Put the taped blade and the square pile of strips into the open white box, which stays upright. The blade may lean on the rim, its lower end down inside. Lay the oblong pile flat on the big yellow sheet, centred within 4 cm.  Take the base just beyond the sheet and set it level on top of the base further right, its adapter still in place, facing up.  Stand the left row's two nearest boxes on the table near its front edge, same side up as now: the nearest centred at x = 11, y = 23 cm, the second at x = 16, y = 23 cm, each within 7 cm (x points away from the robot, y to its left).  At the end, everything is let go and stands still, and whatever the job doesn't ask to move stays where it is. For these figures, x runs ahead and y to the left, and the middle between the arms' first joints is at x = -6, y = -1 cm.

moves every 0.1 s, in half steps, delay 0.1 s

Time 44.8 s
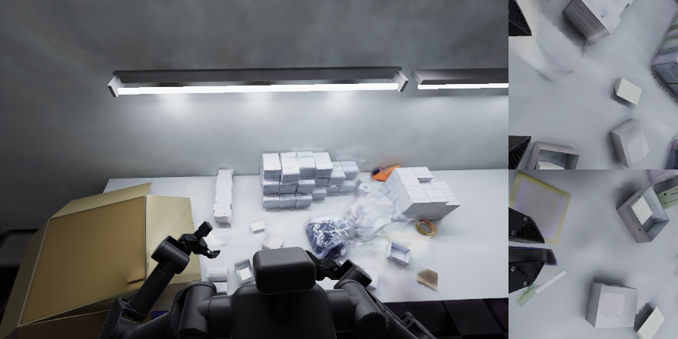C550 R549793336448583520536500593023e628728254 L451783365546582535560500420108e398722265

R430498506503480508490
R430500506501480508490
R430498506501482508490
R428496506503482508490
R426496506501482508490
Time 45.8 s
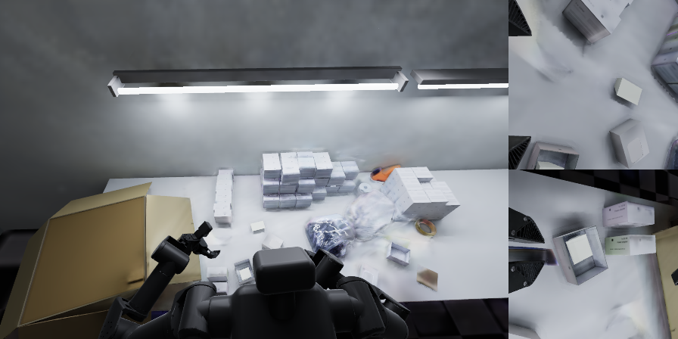C550 R512790337432573502503500600023e617742278 L451783365546582535560500420108e398722265

R426498506499482508490
R428498508501482508490
R428496506499482508490
R428498506499482506490
R426496506499482508490
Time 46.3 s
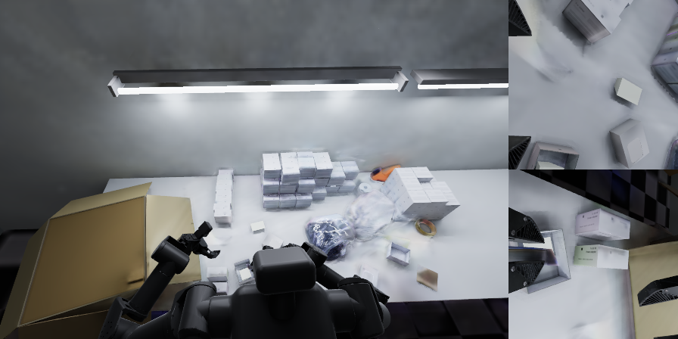C550 R494789338427568490486500599023e606747290 L451783365546582535560500420108e398722265

R426496506499480508490
R436502507497482507490
R442506506499486506490
R457516507499490504490
R466524504498490502490
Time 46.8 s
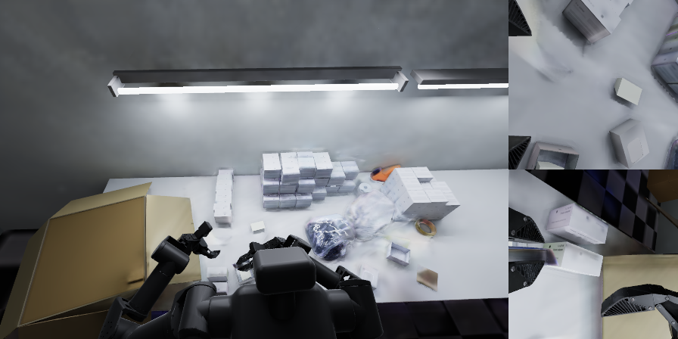C550 R478789339425562478471499596023e595749299 L451783365546582535560500420108e398722265

R483534507
R495538505
R501528504
R500524502
R500524502
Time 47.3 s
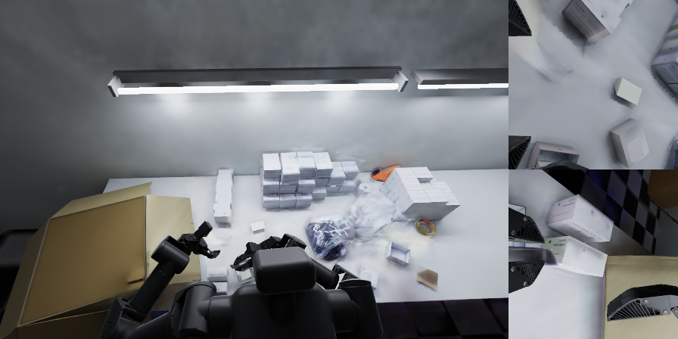C550 R476795340425562476469499595023e592750301 L451783365546582535560500420108e398722265

R502526500
R502522498e503496508
R502518498e504496510
R507520503
R507524503
